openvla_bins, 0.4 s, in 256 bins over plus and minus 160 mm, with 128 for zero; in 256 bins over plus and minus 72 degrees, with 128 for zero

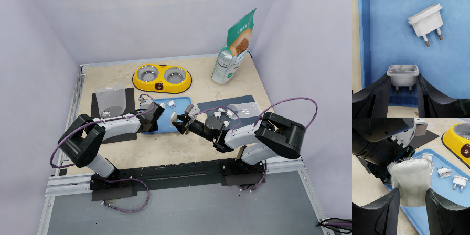R -5 12 848, -86 -43 28, 51 -76 40, 34. L -139 47 969, -9 -10 99, 99 -14 8, 33. Camera 889, -2 -49 -87

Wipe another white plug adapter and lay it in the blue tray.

128 128 128 128 128 128 0 128 128 128 128 128 128 0
